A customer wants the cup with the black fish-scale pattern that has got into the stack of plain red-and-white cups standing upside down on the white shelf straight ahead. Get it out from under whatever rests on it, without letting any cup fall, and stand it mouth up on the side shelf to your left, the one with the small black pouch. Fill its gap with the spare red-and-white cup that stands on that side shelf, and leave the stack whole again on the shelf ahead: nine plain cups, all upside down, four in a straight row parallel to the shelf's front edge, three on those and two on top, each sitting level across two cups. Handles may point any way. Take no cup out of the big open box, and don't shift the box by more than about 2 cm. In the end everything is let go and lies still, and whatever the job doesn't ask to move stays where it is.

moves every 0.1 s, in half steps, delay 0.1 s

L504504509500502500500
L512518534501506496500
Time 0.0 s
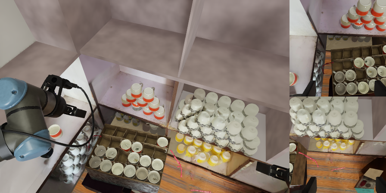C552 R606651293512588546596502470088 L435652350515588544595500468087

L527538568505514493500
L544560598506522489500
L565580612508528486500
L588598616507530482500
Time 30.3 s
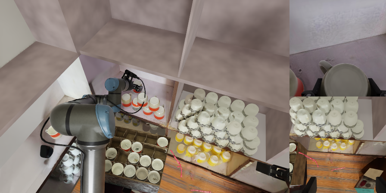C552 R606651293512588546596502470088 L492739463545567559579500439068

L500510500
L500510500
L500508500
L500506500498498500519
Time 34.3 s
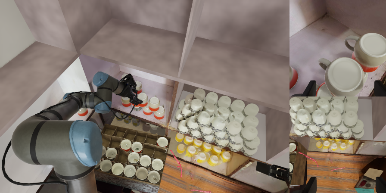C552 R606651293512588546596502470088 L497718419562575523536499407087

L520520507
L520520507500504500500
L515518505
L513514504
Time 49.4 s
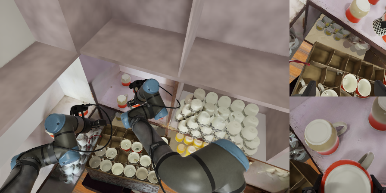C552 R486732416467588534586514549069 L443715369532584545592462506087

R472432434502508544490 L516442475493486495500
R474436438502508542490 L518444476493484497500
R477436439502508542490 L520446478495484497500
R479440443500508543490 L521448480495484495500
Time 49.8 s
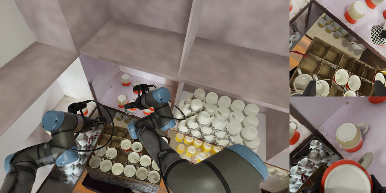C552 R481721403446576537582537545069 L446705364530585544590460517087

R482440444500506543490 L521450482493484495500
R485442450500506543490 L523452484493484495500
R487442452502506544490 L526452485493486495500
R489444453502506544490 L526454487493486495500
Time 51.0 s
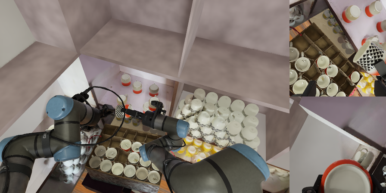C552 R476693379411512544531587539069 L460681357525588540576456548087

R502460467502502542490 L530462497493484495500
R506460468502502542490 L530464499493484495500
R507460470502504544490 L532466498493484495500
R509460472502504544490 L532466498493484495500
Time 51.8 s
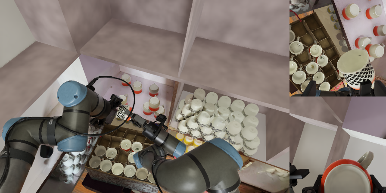C552 R479679368420463548483590540069 L471669356523590537563457565087

R514464475502502544490 L533468500493484495500
R514468479501502540490 L531472501493484495500
R513472481501502536490 L527474501493484495500
R509478484501502526490 L521482502493484495500
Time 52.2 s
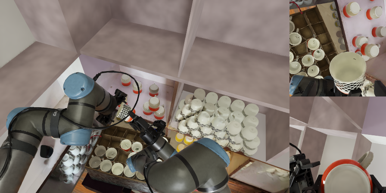C552 R482673363433443548460582541069 L477663357522591535554459573087

R506482487502502520490 L516484501493486495500
R503492493500500510490 L510492500495490497500
R502496498 L504494499
hold
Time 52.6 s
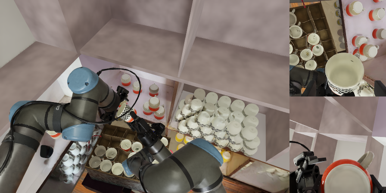C552 R483670361441436549452577542069 L479661357522592533547460579087

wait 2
R497490496
R495482493
R492468487502498502490
R489462484
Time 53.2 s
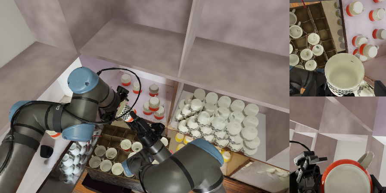C552 R483668361440436549451577541069 L479661357521592533547460579087

R489458484
R489460484
R494468489
R494474491
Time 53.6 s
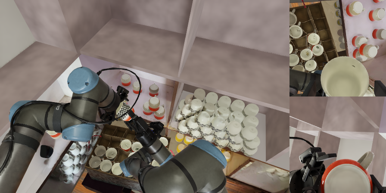C552 R481662358440435548451576542069 L479661357521592533547460579087

R497482494
R495484493
R497492496
R497494496
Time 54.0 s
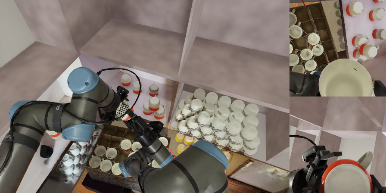C552 R480659357440435548451576542069 L479661357521592533547460579087

hold
hold
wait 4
L500502500500500500460
L500502500500500500460
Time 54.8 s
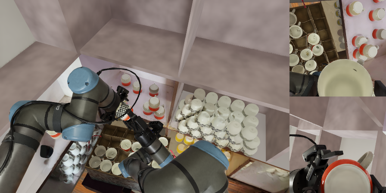C552 R480659357440435548451576542069 L479661357521592533547460579087

L500502500500500500460
L502502500500500500474
L502502500500500500476
L502502500500500500476
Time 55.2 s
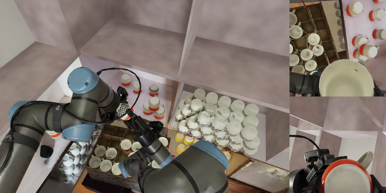C552 R480659357441435548451576542069 L479661357521592534547460579067

L502502502500500500476
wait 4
R500500498500498500519
R500500498500498500519
R500500498500498500519
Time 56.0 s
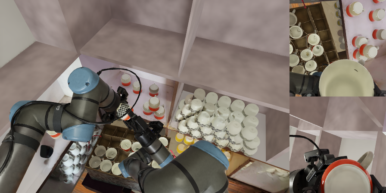C552 R480659357440435548450576541072 L479661357521592534547460579067

R500500500500500500512
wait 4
L494494503
L489488508
L479478516
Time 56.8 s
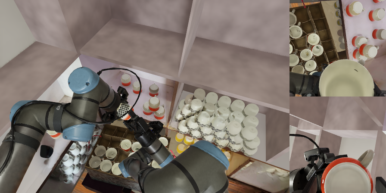C552 R480659357440435548450576541087 L479661357521592534547460579067

L473472519
L461458530
L454448537
L452448537
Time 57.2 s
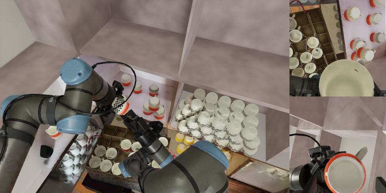C552 R480659357440435548450576541087 L474655361521592534547460579067

L459456532
L477476516
L489488508
hold
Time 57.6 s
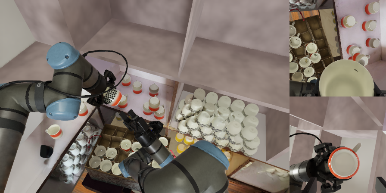C552 R480659357440435548450576541087 L468648366521592534547460579067

hold
L491510508500500502490
L466538526502496510490
L430578551500490522490
L394616568500484535490
L369640575500482545490
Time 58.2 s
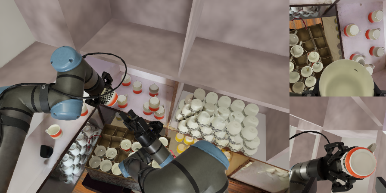C552 R480659357440435548450576541087 L460657372512593535548464580067

L349654566501480551490
L339656552499478553490
L337648530498476553490
L345632508497476551490
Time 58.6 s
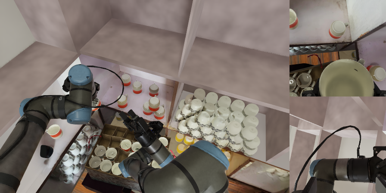C552 R480659357440435548450576541087 L432685384478591534546479586067

L360608489496478547490
L384584478497480541490
L412560475498486533490
L448534481500490520490
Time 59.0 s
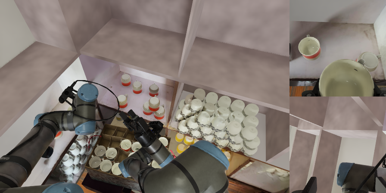C552 R480659357440435548450576541087 L408704382448581528538493592067

L476514490499496508490
L494504499
hold
hold
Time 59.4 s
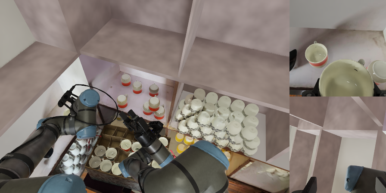C552 R480659357440435548450576541087 L404707380443578526535495593067

hold
L486508515500500502490
L452534551499498508490
L405568594501494514490
L367604616499490518490
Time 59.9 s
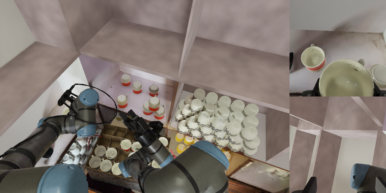C552 R480659357440435548450576541087 L398710386440576525535496594067

L355626606499490518490
L368624577497492517490
L408590543498494513490
L457544518499496506490
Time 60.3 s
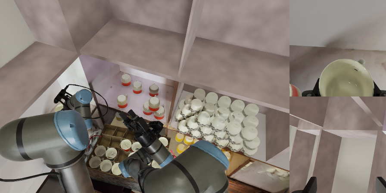C552 R480659357440435548450576541087 L374732403431569521530500595067

L489510504
hold
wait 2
L501506504500498502490
L502514510503496506490
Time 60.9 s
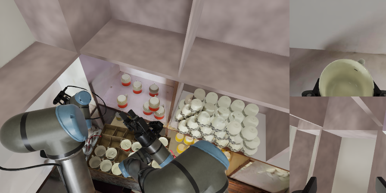C552 R480659357440435548450576541087 L371735405429568520529501596067

L504520509503496506490
L503520508
L501514504
L501512504
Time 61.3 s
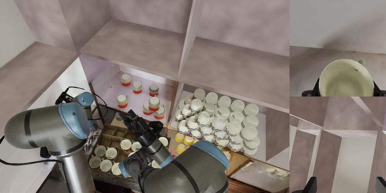C552 R480659357440435548450576541087 L371738406427566520527500596067

L500508502
L500508502
L500506502
L502506502
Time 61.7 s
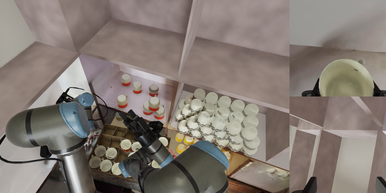C552 R480659357440435548450576541087 L371740406427566520527500596067

L502504500500500502520
L502500500500500502520
L500500500500500500520
L502502500500500500513
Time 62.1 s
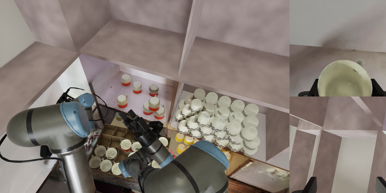C552 R480659357440435548450576541087 L371740406427565520527500596080

L508494499
L511486496
L521476492500498498500
L524468487
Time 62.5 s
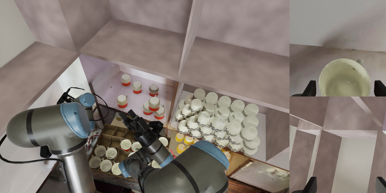C552 R480659357440435548450576541087 L373739406427565520526500596087

L530450476499492496500
L532440466497488494500
L527436458496482491500
L519442460496482491500
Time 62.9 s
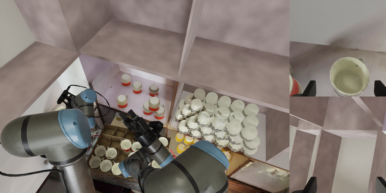C552 R480659357440435548450576541087 L378730401428568515521501598087

L510466476499488494500
L504484491
hold
hold
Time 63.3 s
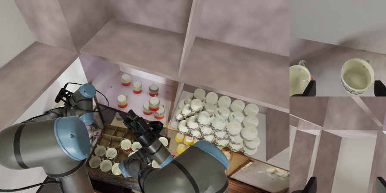C552 R480659357440435548450576541087 L380724397429570509514501599087

hold
L493510452500490490500
L491528361499468470500
L496534322497458464500
L501522382498472476500
L502506465499492494500
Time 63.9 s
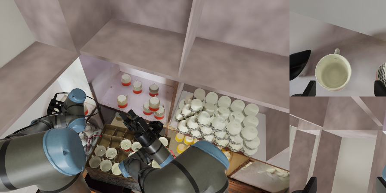C552 R480659357440435548450576541087 L379728375441580497497501600087

hold
hold
hold
hold
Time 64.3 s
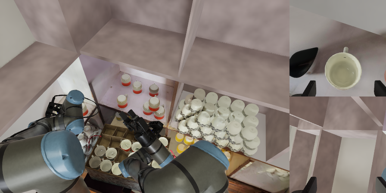C552 R480659357440435548450576541087 L379729373442581496496502600087

L494510499500498500500
L489518498502498498500
L484524499502496498500
L485524497
L484526499
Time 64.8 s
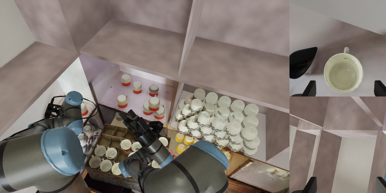C552 R480659357440435548450576541087 L377732373443582496494501600087

L483524497502498500500
L483524497
L483524497
L484524499
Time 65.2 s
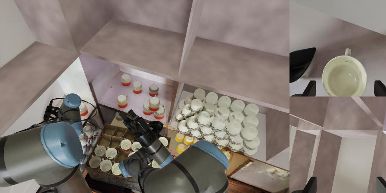C552 R480659357440435548450576541088 L374736373443582496493500600087

L484524499500498500500
L487520498
L489516498
L493512497
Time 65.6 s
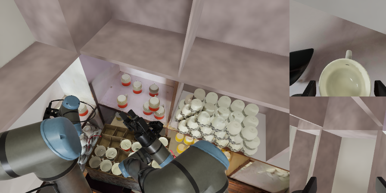C552 R480659357440435548450576541088 L372740373443582495492500600087

L493510497
L496506499500500500460
L498504498500500500460
L500502498500500500460
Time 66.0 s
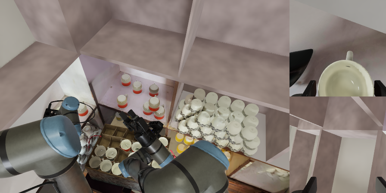C552 R480659357440435548450576541088 L371741372443582495492500600078

L500502498500500500474
L500502498500500500476
L500502498500500498476
L504494497500500498476
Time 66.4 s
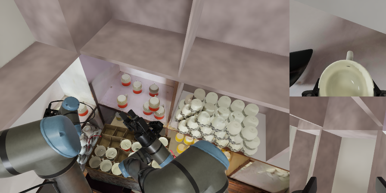C552 R480659357440435548450576541088 L371741372442582496492500600067

L508486497
L520474496502504498490
L526468497501506496490
L546458496503510491490
